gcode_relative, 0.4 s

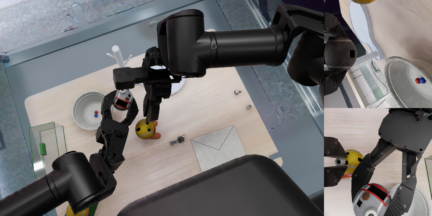R 319 -18 140, -31 33 -89, 94 -5 -34, 17. L 409 37 134, 76 -44 -48, 62 70 35, 56. Camera 146 8 904, 23 -10 -97, -38 -92 0

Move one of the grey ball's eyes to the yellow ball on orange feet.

T1 G91 G1 X-2.9 Y3.8 Z-9.2 A-0.7 B0.3 C0.3 S0.0
T2 G91 G1 X0.0 Y0.0 Z0.0 A0.0 B0.0 C0.0 S40.3
